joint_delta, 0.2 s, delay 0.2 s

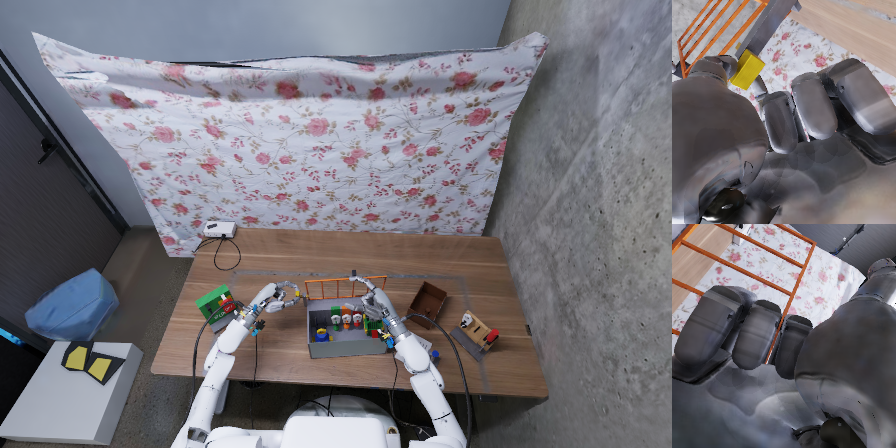R joints -72 -29 -8 -129 19 -2 8, 474 -30 333, 13 99 -1, -98 13 13, 90, tips -66 -111 234, -62 -218 233, -22 -137 133, -3 -139 130, 16 -145 125. L joints 62 36 3 -94 -10 -26 -18, 528 153 232, 9 -93 -34, 100 10 0, 16, tips -71 150 219, -71 175 219, -35 144 124, -15 144 123, 4 153 118. Camera -81 -19 1332, 65 3 -76, 3 -100 -2

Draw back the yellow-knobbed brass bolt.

R500500500500500500500502t500500500i500500500m500500500 L503505493508492491492494m500500500
